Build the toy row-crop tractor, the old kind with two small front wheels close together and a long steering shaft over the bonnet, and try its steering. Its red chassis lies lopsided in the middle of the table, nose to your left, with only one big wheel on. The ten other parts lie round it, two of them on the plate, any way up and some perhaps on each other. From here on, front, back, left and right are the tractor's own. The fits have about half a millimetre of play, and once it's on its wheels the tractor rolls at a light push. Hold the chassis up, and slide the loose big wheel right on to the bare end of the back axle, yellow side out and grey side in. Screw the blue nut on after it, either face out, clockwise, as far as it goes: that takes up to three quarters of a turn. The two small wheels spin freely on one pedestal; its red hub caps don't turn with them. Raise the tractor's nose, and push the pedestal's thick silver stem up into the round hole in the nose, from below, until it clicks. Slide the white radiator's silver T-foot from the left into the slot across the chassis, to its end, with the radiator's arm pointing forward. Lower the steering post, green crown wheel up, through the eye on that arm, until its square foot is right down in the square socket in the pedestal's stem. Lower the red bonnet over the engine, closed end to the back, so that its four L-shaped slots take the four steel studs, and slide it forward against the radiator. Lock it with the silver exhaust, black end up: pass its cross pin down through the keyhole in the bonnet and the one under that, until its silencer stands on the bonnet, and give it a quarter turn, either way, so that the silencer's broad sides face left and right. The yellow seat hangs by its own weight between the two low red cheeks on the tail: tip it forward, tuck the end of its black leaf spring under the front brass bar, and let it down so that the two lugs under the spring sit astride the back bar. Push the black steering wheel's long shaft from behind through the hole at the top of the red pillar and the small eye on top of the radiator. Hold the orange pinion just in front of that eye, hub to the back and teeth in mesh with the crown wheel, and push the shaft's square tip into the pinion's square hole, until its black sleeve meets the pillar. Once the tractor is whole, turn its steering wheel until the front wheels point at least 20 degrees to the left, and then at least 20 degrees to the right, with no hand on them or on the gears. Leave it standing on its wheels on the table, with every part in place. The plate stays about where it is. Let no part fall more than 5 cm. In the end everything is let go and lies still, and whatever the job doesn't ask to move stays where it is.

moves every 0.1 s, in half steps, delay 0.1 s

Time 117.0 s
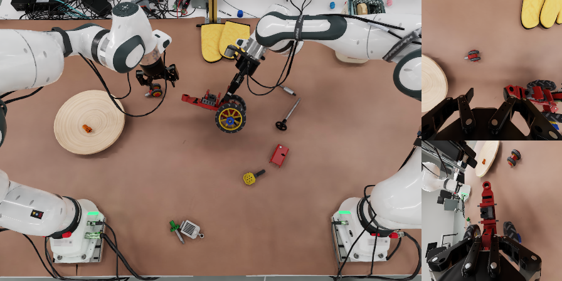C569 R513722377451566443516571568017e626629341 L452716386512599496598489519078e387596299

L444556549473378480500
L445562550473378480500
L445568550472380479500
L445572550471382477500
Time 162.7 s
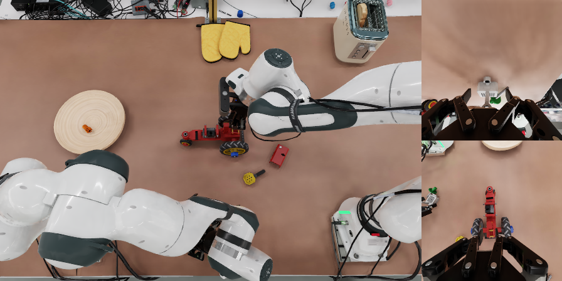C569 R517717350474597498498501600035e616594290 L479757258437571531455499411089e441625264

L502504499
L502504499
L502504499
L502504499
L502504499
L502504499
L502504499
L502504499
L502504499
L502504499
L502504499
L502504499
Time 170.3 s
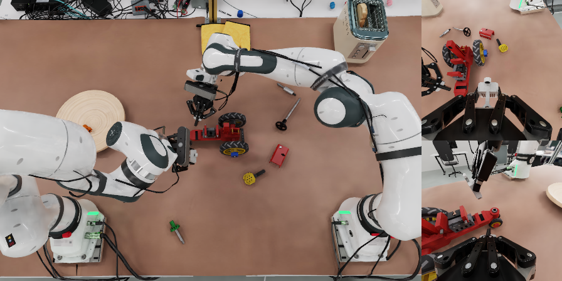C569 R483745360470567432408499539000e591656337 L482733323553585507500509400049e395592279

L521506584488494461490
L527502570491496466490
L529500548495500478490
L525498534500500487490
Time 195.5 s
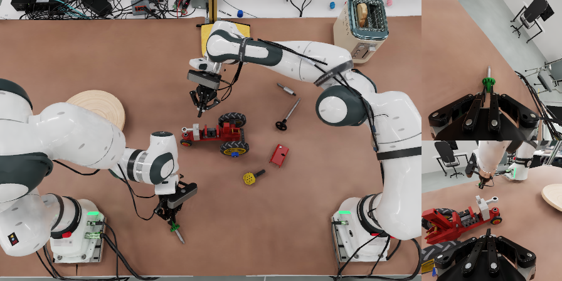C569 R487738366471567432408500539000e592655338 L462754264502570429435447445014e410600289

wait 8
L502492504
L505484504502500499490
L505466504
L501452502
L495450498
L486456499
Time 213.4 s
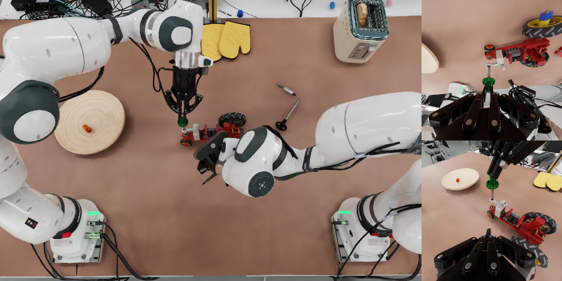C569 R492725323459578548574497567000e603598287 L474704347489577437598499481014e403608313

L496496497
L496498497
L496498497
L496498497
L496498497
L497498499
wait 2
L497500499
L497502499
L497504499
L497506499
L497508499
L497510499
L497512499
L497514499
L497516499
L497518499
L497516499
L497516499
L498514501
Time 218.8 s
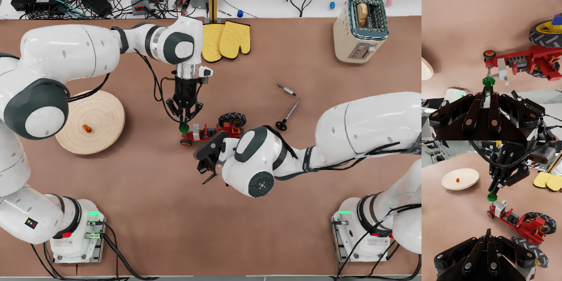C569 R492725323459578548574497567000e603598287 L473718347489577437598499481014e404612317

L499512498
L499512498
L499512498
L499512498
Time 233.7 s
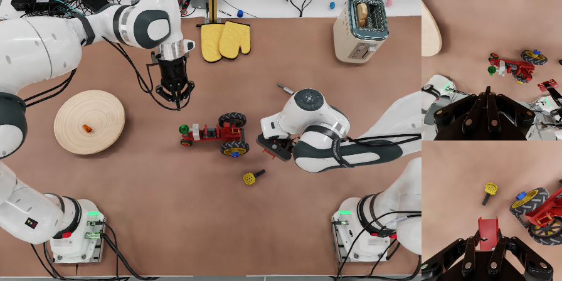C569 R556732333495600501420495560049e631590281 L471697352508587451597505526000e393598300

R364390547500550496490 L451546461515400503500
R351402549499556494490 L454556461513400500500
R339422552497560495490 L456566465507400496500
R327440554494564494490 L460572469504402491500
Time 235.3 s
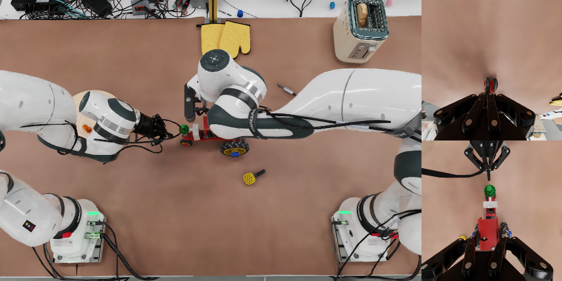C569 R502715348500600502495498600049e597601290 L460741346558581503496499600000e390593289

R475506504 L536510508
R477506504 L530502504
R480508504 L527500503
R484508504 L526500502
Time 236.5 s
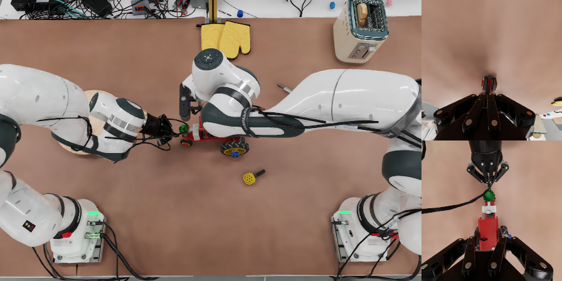C569 R498716349500600501496499600049e594604291 L465743347559580503496499600000e393595294

R506496499 L497496499
R506496499 L497496499
R506496499 L497496499
R506496499 L497496499
R506496499 L497496499
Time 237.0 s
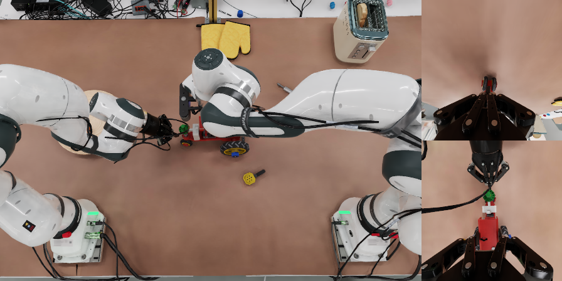C569 R498716349500600501495499600049e594604291 L465743347559580503496499600000e393595294

R506498499 L497496499
R505500497 L497496499
R504502498 L497496499
L497496499
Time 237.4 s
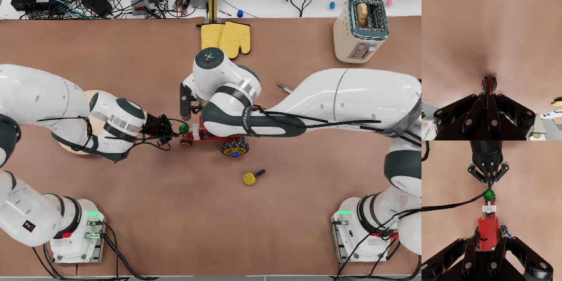C569 R499715349500600501495499600049e594603291 L465743347559580503496499600000e393595294

L497496499
L497496499
L497496499
L497496499
L506498499
R496500500498502501490 L512500498498502501500
R496500500 L515500499
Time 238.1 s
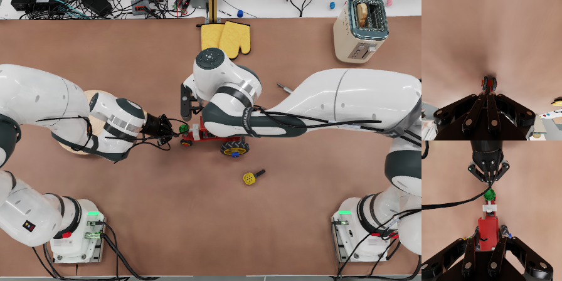C569 R499715348500600501495499600049e595603291 L465743347559580503496499600000e393595294

R496500502 L518500499
R497500504 L520502498
R497500504 L521502497
L519504497
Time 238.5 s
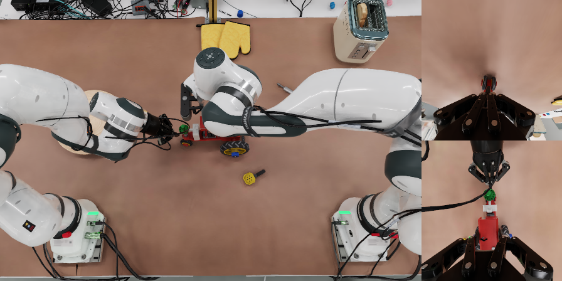C569 R499715348500600500496500600049e595603291 L465743348560580503496499600000e393595294

L516504496
L514506497
R496500502 L514506497
L514506497
L512506498
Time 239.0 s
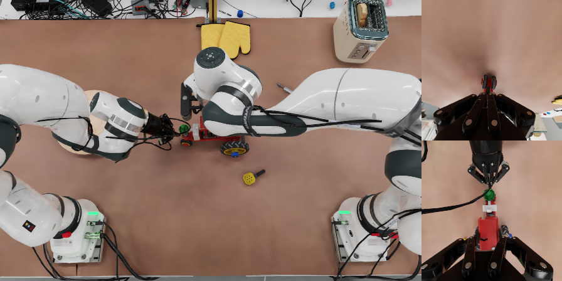C569 R499715348500600500496500600049e595603291 L466742347560580503497499600000e394595294

L506508499
L503510501
L500512500
L498510501
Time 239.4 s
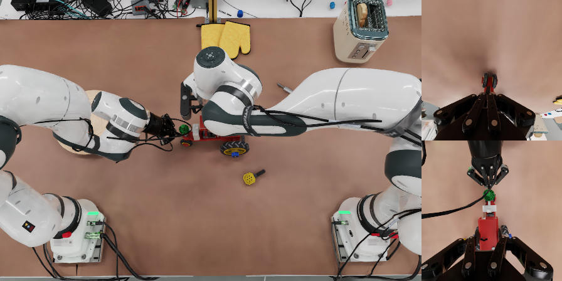C569 R499715349499600500496500600049e595603291 L468742347560580502497500600000e394595294

L498508501
L499504503
hold
hold
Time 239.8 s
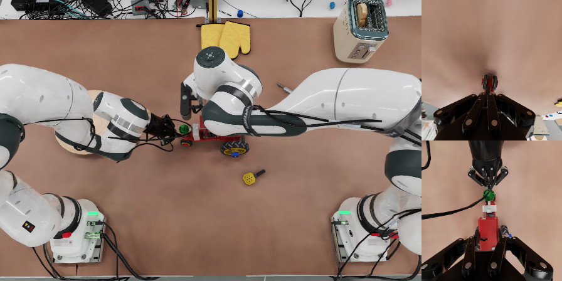C569 R499715349499600500496500600049e595603291 L468744347559581501497500600000e395596295

hold
hold
hold
hold
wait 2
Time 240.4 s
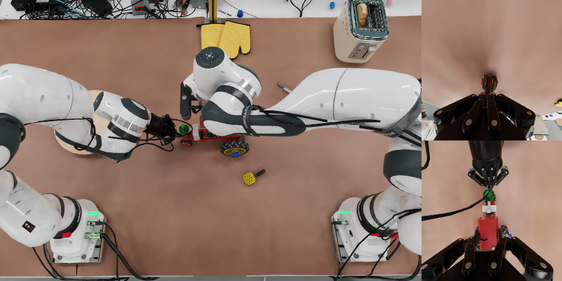C569 R499715349500600500496500600049e594603291 L468744347559581501497500600000e395596295

hold
R499502498
R499506498
R499512498
R500516500
R500522500
R498524501
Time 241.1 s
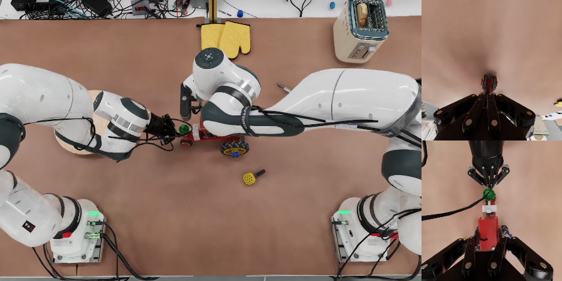C569 R499717348500600500496500600049e594604291 L467744347559581502497500600000e395596295

R498530501
R496534502501500502490
R496538502
R496540502
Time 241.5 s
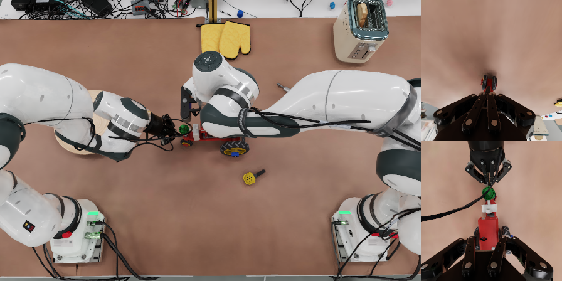C569 R499720348502600499496501600049e592605292 L467744347559581502497500600000e395596295

R496532500
R494524501
R496514500
R496506500
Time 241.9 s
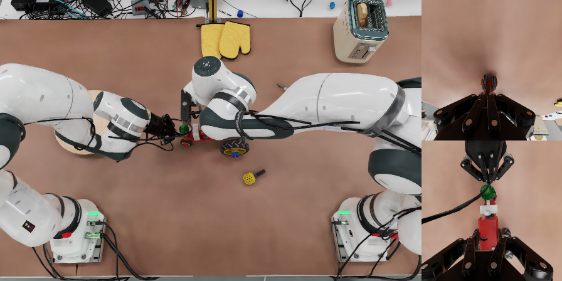C569 R499725349502600499496501600049e590607293 L467744347559581502497500600000e395596295

hold
hold
hold
hold
hold
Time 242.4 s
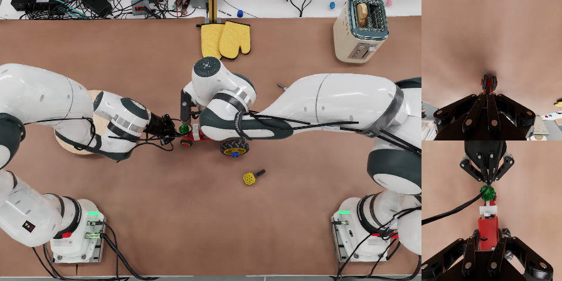C569 R499726349501600499496501600049e590607293 L467744347559581502497500600000e395596295

hold
R505502497
R505502497
R505498497
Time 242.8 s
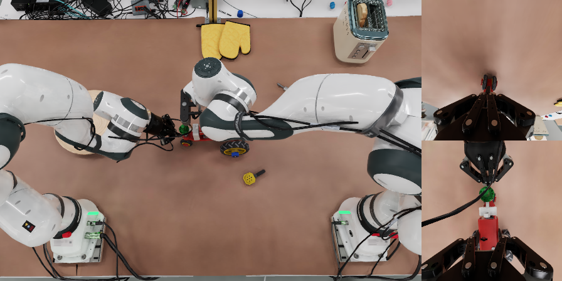C569 R498726349500600500496500600049e590607293 L467744347559581502497500600000e395596295

R504496498
R504494498
R504494498
R504494498
R504494498
R505498497
R508502498
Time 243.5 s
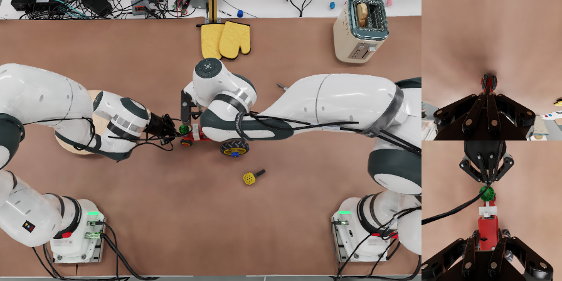C569 R498726349500600500496500600049e590607293 L468743347559581502497500600000e395596295

R508504498
R504504500
hold
hold
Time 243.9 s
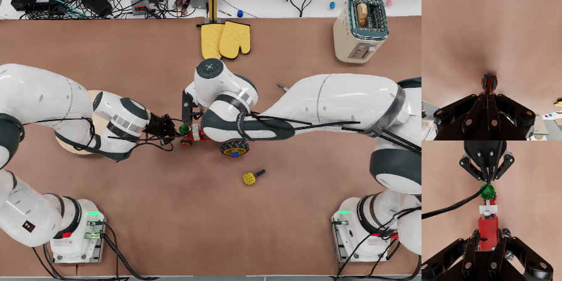C569 R499726349500600500496500600049e590606293 L467743347559581502497500600000e395596295

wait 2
R500504500
R502506499
R502508499
R502508499
R500510500
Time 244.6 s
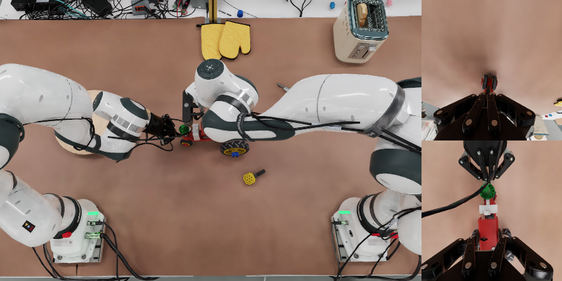C569 R500727348500600500496500600049e590606293 L467743347559581502497500600000e395596295

R498510501
R498510501
R498512501
R496512502
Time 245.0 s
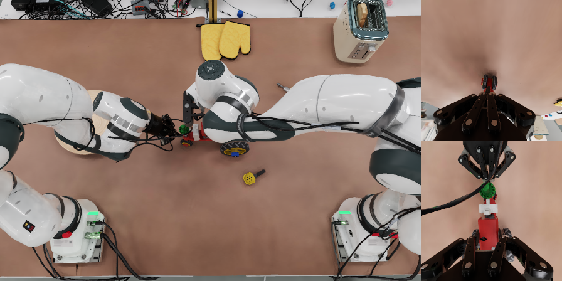C569 R500728348500600500496500600049e590606293 L467743347559581502497500600000e395596295

R496512502
R495510503
R495510503
R495510503
R495510503
R495510503
R495510503
R495508503
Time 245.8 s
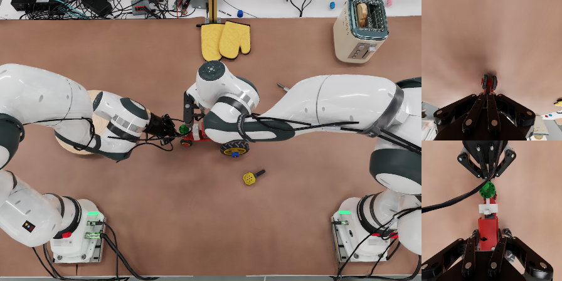C569 R500728348500600500496500600049e590607293 L467743347559581502497500600000e395596295

R494506501
R496502500
R496500500
R496500500
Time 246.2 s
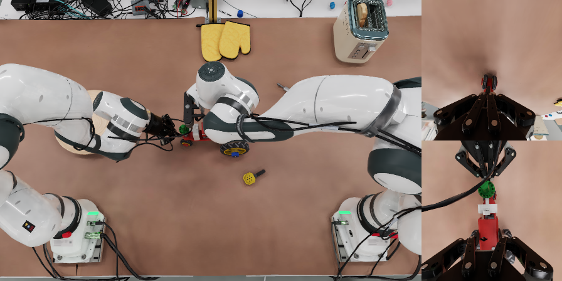C569 R500729349500600500496500600049e590607293 L467743347559581502497500600000e395596295

R496498500
R497498499
hold
hold
hold
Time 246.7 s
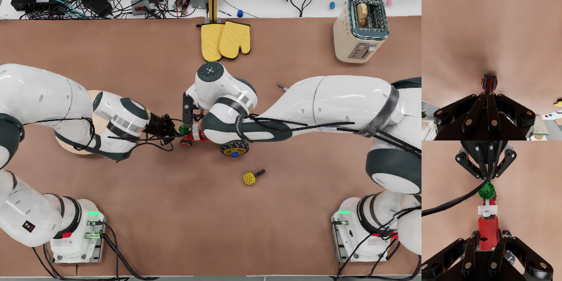C569 R499730349500600500496500600049e589607293 L467743347559581502497500600000e395596295

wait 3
R502504499
R504510498
R502514499
R502520499
R502524499
R499524498
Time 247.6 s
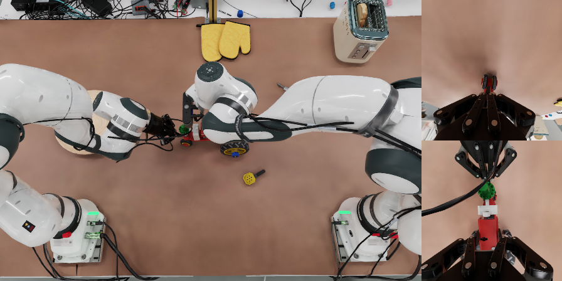C569 R499730349500600500496500600049e589608293 L467743347559581502497500600000e395596295

R497518499
R497514499
R497510499
R497508499
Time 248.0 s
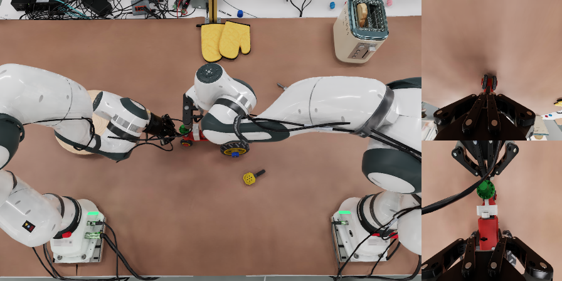C569 R500732349501600499496501600049e588608294 L467743347559581502497500600000e395596295

R497508499
R497508499
R497506499
hold
hold
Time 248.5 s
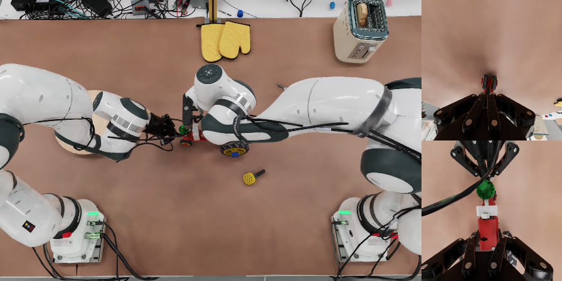C569 R499733349501600499496501600049e588609294 L467743347559581502497500600000e395596295

hold
hold
hold
hold
R504502500
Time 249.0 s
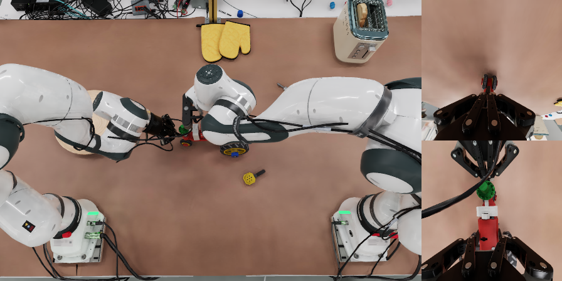C569 R499733349500600500496500600049e588609294 L467743347559581502497500600000e395596295

R504502500
R504502500
R504502500
R502502499
R499502498
R497502499
R495500498
R493500499
R490500499
R486500499
R484500500
R481500499
R481500499
R481500499
R481500499
R481500499
R483500498
R487500500
R493500499
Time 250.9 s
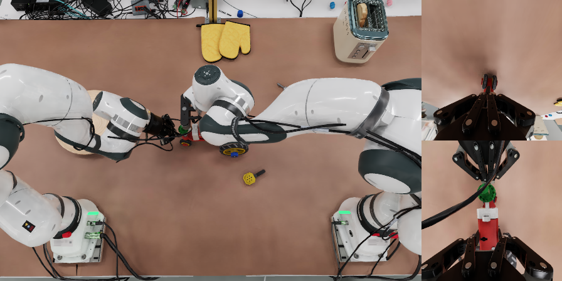C569 R497733349500600500495500600049e587609294 L467743347559581502497500600000e394596295

R496500500
L504500498
L505498497
L505498497
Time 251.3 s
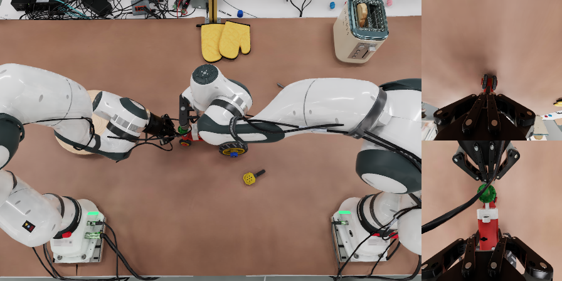C569 R496733349501600500496500600049e586610294 L467743348559581502497500600000e394596295

L505498497
L505498497
L505498497
R497500499501500502515 L505498497
R497500499501500502515 L505498497
R497500499503500501515 L505498497
R500500500503500501510 L504498498
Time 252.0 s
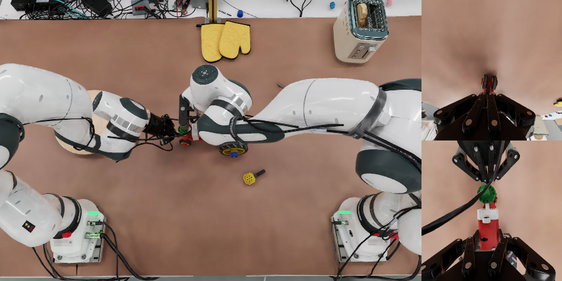C569 R496733348500600499496501600059e586610294 L467743347559581501497500600000e394596295

R504496507
R508494510 L496500505
R509494509 L496500505
R508494507 L496500505
